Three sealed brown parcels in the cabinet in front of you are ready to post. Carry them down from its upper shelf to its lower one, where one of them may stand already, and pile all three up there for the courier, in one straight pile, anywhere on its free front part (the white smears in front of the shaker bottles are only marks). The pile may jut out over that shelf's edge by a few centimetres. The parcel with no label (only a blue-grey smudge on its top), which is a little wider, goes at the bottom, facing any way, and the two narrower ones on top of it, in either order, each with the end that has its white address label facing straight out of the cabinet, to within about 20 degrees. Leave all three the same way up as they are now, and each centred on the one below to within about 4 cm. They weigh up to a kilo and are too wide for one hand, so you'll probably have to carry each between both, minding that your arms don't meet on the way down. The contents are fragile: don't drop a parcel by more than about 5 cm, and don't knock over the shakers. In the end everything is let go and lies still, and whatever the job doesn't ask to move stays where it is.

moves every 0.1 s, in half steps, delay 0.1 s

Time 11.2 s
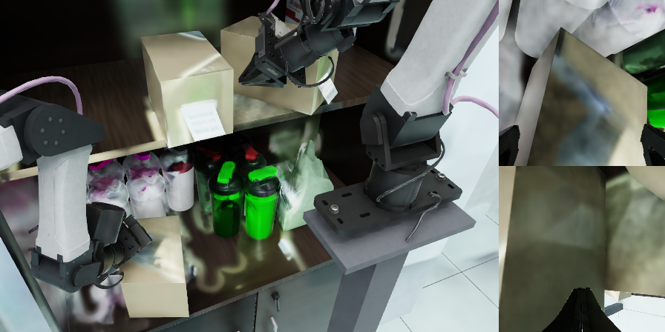C538 R499582408428562531570563535000 L438671393504561579576447537086

hold
hold
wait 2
L496518507
L493538514
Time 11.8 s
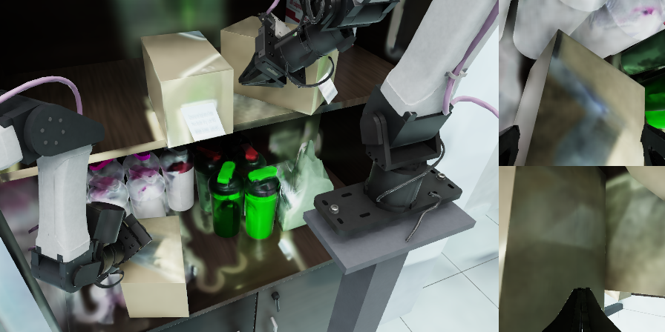C538 R499582408428562531570563535000 L438671393504560580576446537086

L490556524
L488570521
L507552517496504500500
L529530514497508496500
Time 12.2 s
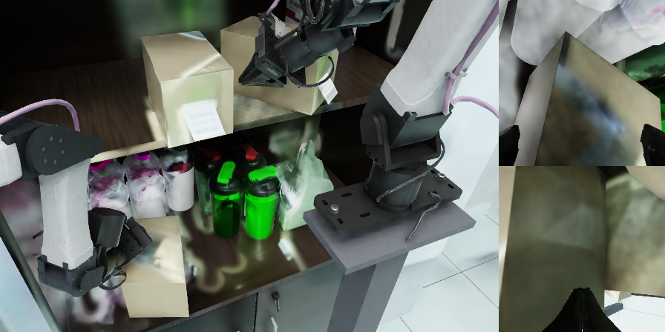C538 R499582408428562531570563535000 L436679398503558581575445537086

L554506513499514493500
L568492515503516490500
L582492511500520491500
L602488514502524487500
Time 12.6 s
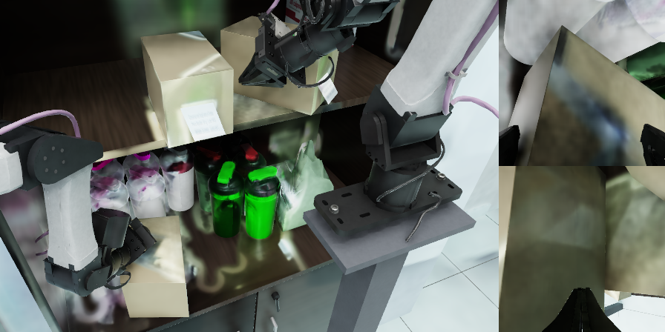C538 R499582408428562531570563535000 L438680400503558581576446536086

L624486516503528486500
L641482517503532484500
L649480515504532482500
L645480513502532481500
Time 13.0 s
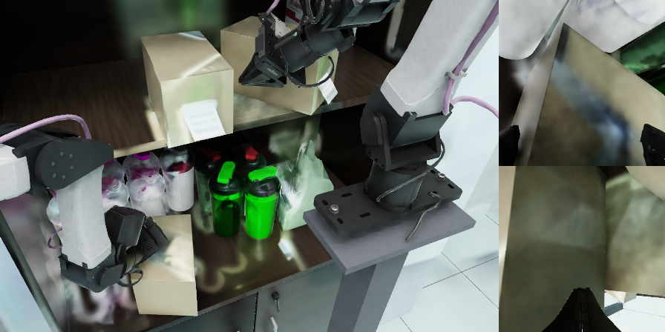C538 R499582408428562531570563535000 L448680402507558581579447531086

L637482511502530483500
L632482511502528483500
L615488505500524487500
L602494501497522488500
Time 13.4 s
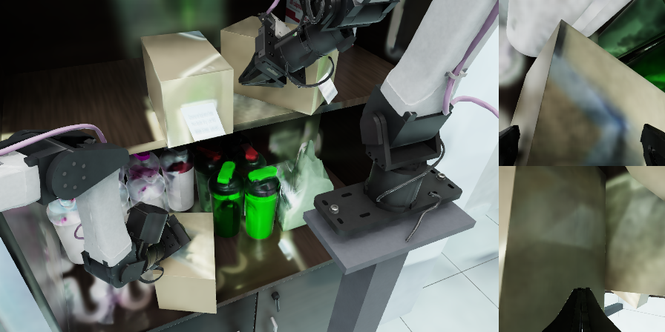C538 R499582408428562531570563535000 L459680405512557581580446525086

L560504487494514495500
L522512477490508497500
L513488455490508497500
L510464434493508496500
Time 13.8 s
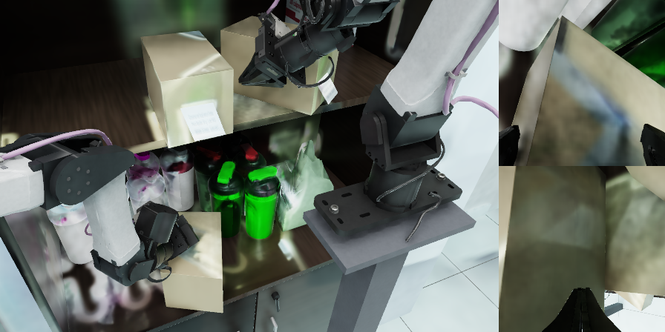C538 R499582408428562531570563535000 L460682402514561578582449525086

L522428446497510501500
L537402474504514506500
L549388504509522513500
L550388516509530522500
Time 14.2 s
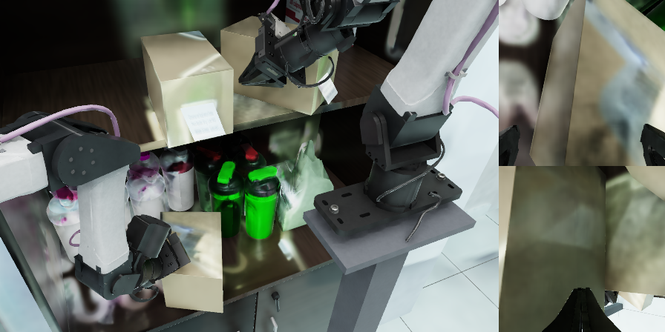C538 R499582408428562531570563535000 L461674389515567573588457521086

L541398511507534530500
L531414495502536537500
L524428478498540541500
L520432472495542542500
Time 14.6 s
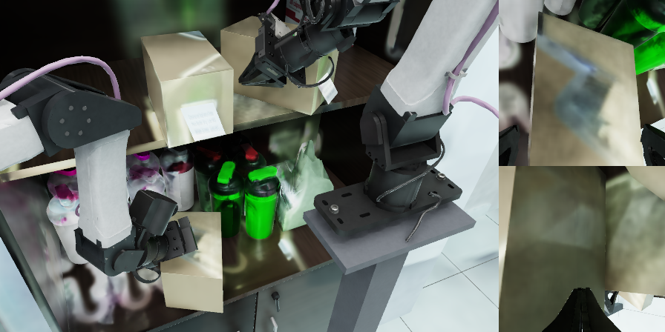C538 R499582408428562531570563535000 L464663388516568571595469507086

L518434469495542542500
L518432467493542541500
L518434462494544539500
L514434458494546539500
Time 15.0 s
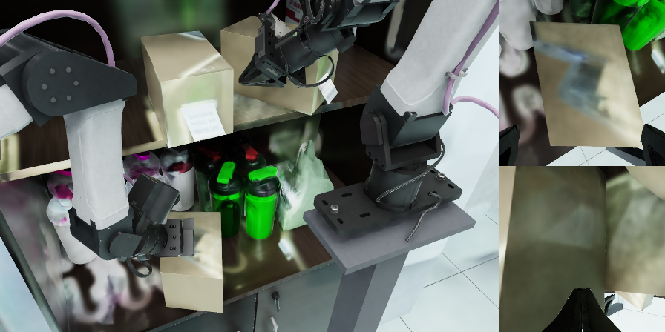C538 R499582408428562531570563535000 L464654383515574566599489489086

L508438455494546539500
L508438453492546539500
L509436453493546537500
L508434453493548537500
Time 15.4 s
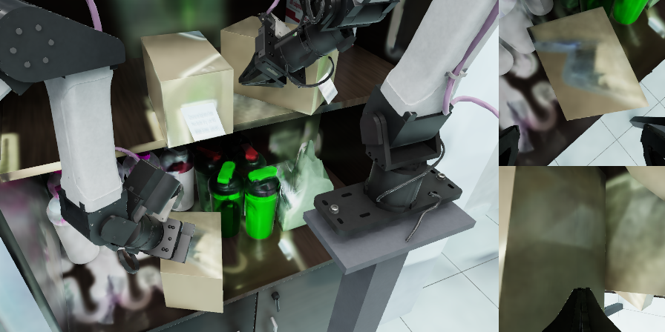C538 R499582408428562531570563535000 L464644375514579559593510465086

L506430456496548536500
L505428458496548536500
L506420465499550535500
L506414470501550534500
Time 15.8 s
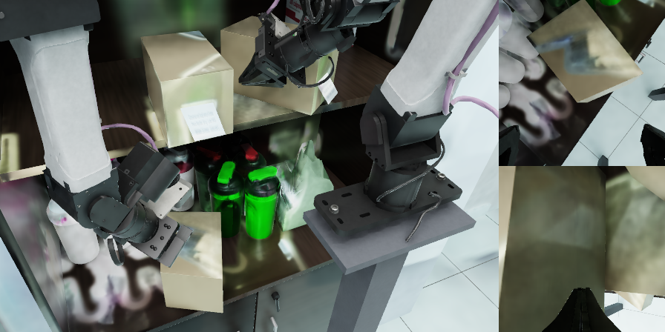C538 R499582408428562531570563535000 L464635370514582556582522447086

L504406478505550536500
L502404483508550535500
L496398494511548537500
L488394501515546538500
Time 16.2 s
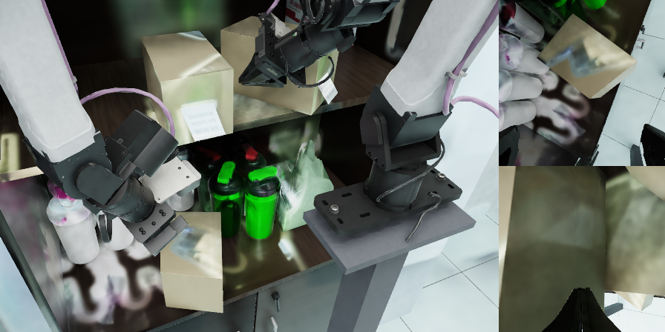C538 R499582408428562531570563535000 L466620369515581557563536431086

L478384523520540541500
L468376538524534543500
L459372556526526542500
L453368568529520541500
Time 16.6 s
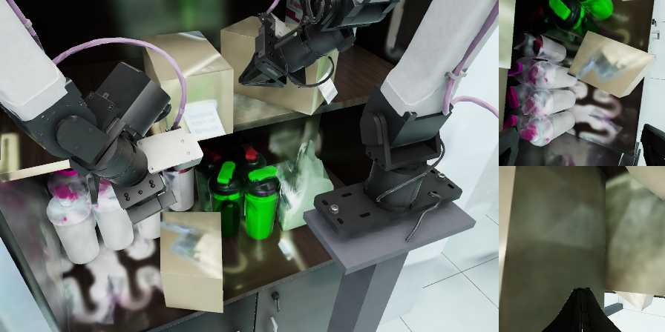C538 R499582408428562531570563535000 L463603374513576563542554427086

L464370578530518535500
L475374579528518529500
L486410565519514520500
L496442545512508512500
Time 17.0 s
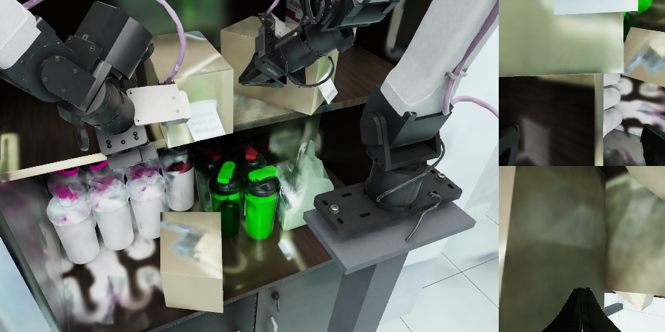C538 R499582408428562531570563535000 L458586386507568573527569433086

L499466529504506506500
L503478521
L502482523
L505488522
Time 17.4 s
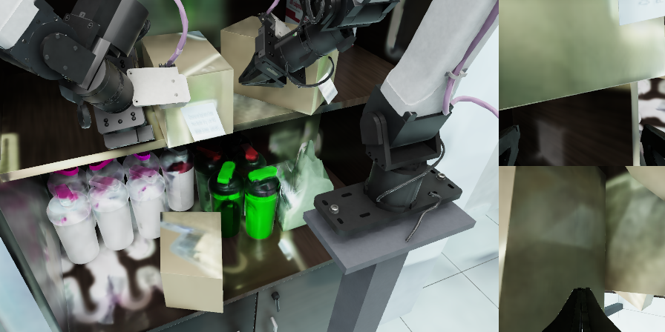C538 R499582408428562531570563535000 L458583390506566574524572434086

L508494520
L508494515
L508492511
L508490506
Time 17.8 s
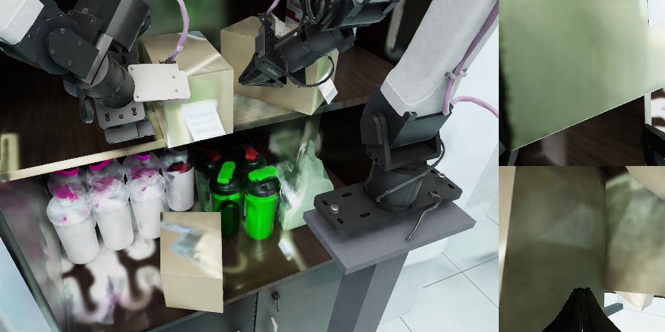C538 R499582408428562531570563535000 L457583393506567574523572434086

L509490504
L509490504
L509490504
L509492504
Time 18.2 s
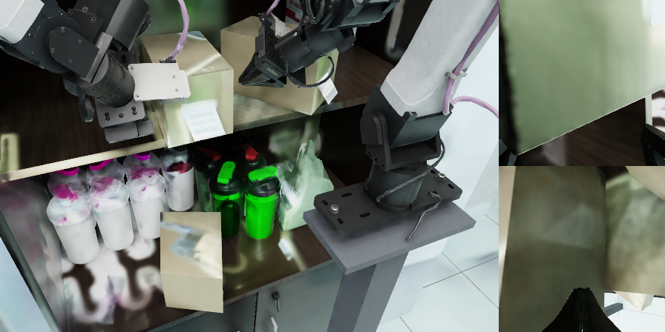C538 R499582408428562531570563535000 L458583393506567574523571434086

L505494503
hold
hold
hold
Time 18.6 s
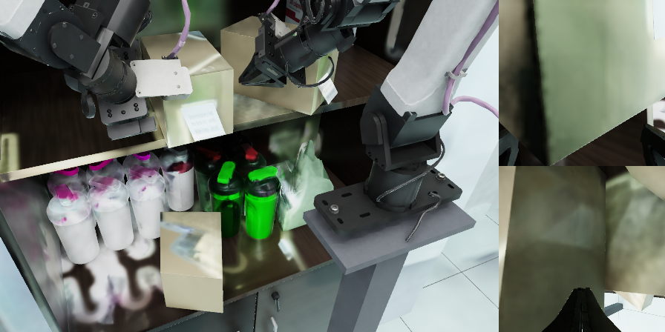C538 R499582408428562531570563535000 L458582393507567574523571433086

hold
hold
R482508509 L509502518
R464516518500498500500 L518506536
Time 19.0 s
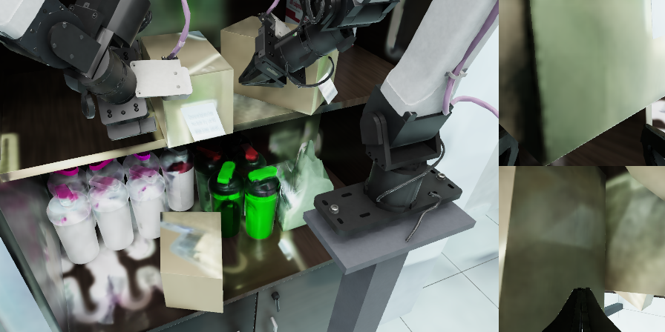C538 R498583408428563530570563535000 L459582393507567574523571433086

R456510517501498503500 L533502538504500497500
R457488519505498507500 L541502526503502495500
R456462512508494515500 L556486512506510487500
R453454500506488521500 L573470506510518480500
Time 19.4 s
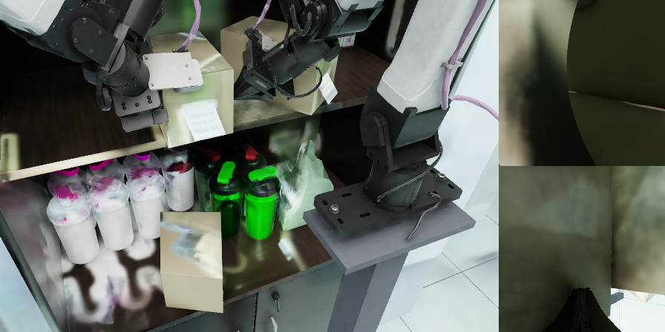C538 R494588406429565525570563534000 L462582399508566575525571434086

R456456494504486520500 L577466506511518477500
R451456481503482521500 L580466499512524475500
R447456467500480522500 L585466490511528472500
R446454456502482523500 L581464479512536470500
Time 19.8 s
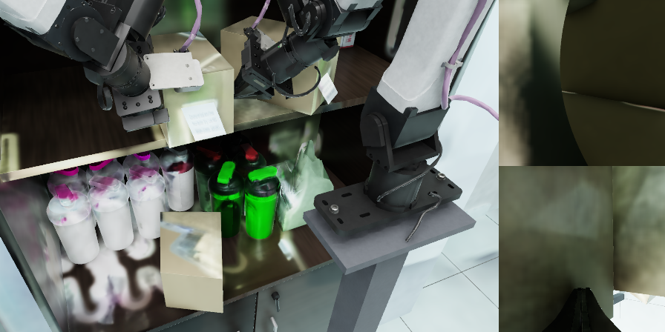C538 R494588406429566526570563533000 L462582399508566574525571434085

R444452446504484524500 L576464468516542468500
R441452434503484526500 L570462456514548467500
R441450434502486528500 L569458454516552468500
R442448441502490528500 L568450457517552466500
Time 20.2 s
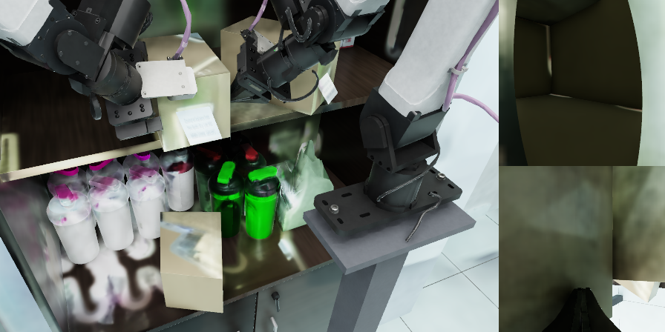C538 R492587399430566528571562532000 L460584394517566573521570432085

R446444447505492527500 L569446458519552465500
R447444454505496527500 L571444459518552464500
R449442459505498527500 L573442460518552464500
R456446476506498525500 L575442470516544468500
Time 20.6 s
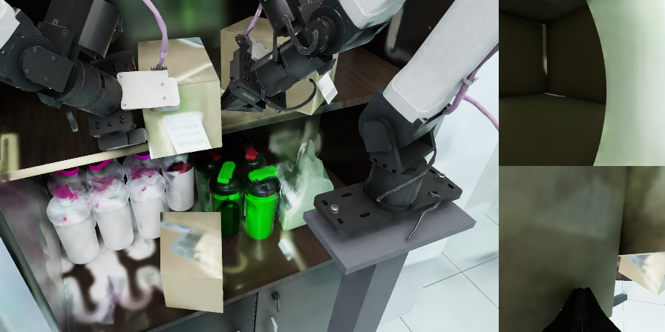C538 R489586392430565530571563531000 L458585389526565572518570431085

R461452488505496522500 L576442477517538470500
R475462506506500519500 L562450486514528476500
R484466514508504515500 L547458490511520481500
R489470519510506512500 L536464491510516485500
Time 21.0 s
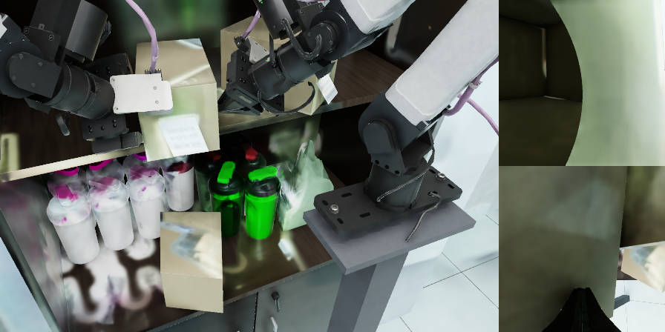C538 R490587391431565532573563528000 L458585388530564571517570430085

R491470522511506510500 L526468493508512488500
R489468522511506510500 L526468493508512488500
R496470522511506510500 L520470492508510488500
R499470524509508509500 L513472491509508491500
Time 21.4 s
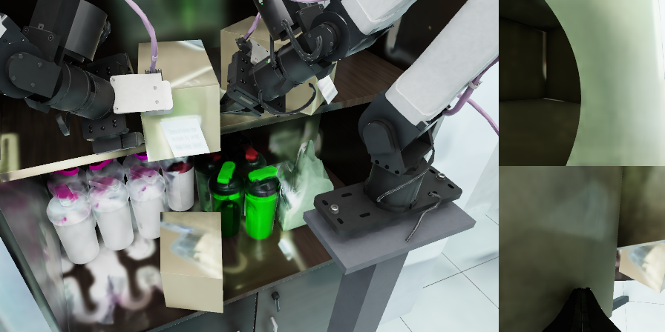C538 R490587392432565533573562528000 L458585388531564571517570430085

R504472524509508509500 L506472492508508493500
R507476521508506506500 L500474491507506495500
R510480520507506504500 L497478492506504496500
R512484517505506503500 L491482491505504498500
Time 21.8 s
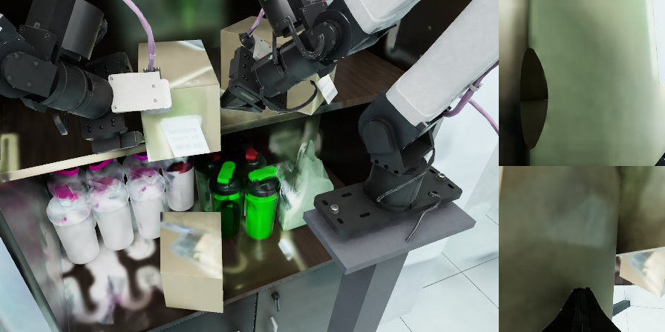C538 R491585394432563536573563527000 L458584387533563571517570430085

R508488511 L493486492
R505490509 L494488490
R502490505 L500488491
R502490505 L500488491504504500500
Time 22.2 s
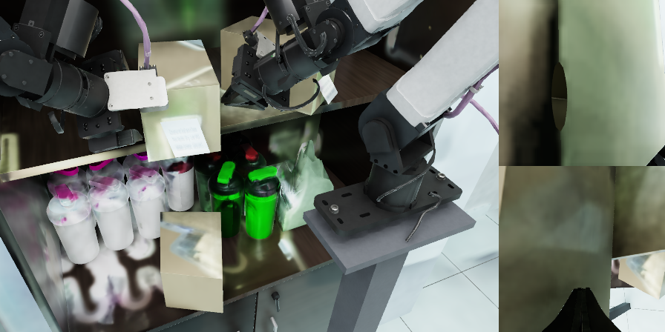C538 R492585394432563537573563526000 L457584387533563571518570430085

R501490507 L500488491504504500500
R501490507 L500488491504504500500
R501492507 L501488494504504500500
R500494504 L503490499
R499496502 L502496501
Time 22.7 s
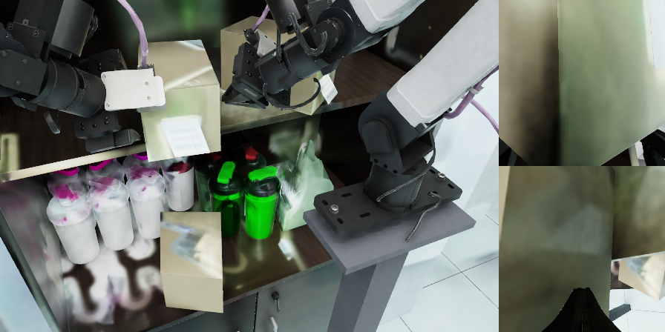C538 R492584395432563538573563527000 L457582386534562571517571431085

R499496502
hold
hold
hold
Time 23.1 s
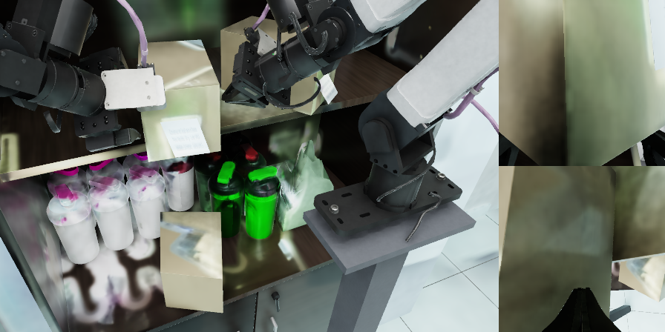C538 R492584395432562538573563527000 L457582386534561572516571432085

hold
R504504497501498494500
R506508492501496489500
R513516486503494479500
R517520479502492472500
R525526472505488462500
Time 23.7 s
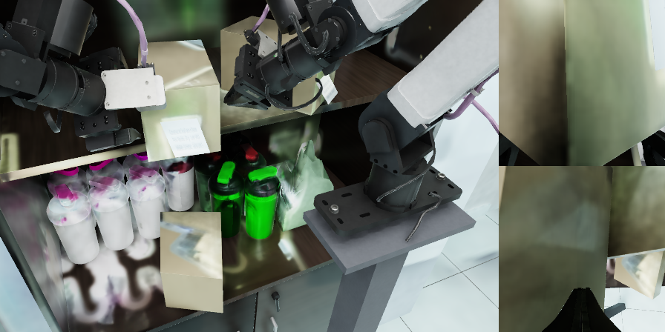C538 R494585393435566537576558530000 L457582386534561572516571432085

R529526467506484456500
R533524465508478453500
R534522461508476451500
R534516461510472452500
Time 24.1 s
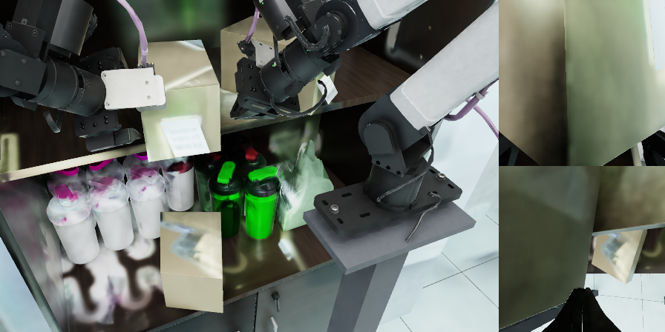C538 R497589388445577533582542540000 L457582386534561572516571432085

R533512460512468452500
R526502464513466455500
R520498463514462458500
R516492463514460462500
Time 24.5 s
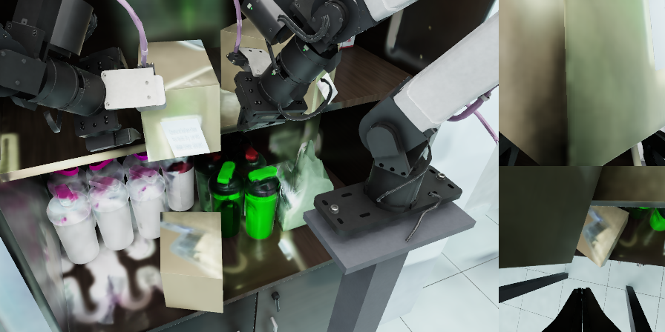C538 R499590381455585528579523557000 L457582386534561572516571432085

R511490463513458464500
R510494461510456465500
R509496460509456467500
R513508455506456465500
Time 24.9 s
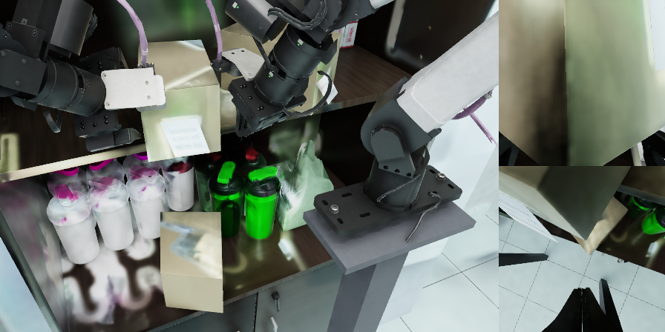C538 R499588375460589524565509576000 L457582386534561572516571432085

R516514452504456464500
R518518453501456465500
R518520453500456464500
R516520454499456466500
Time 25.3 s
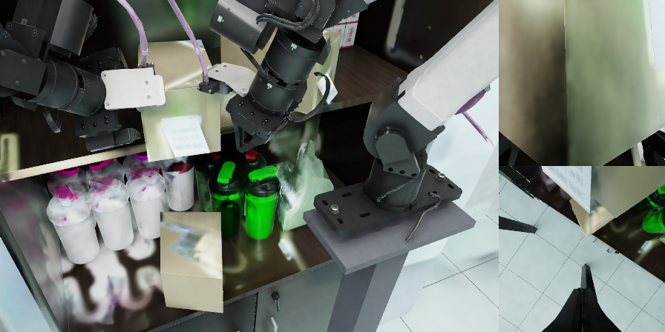C538 R500591367469594516546500589000 L457582386534561572516571432085

R513520451498454468500
R507520450496454471500
R500520449495454473500
R492524447493452474500
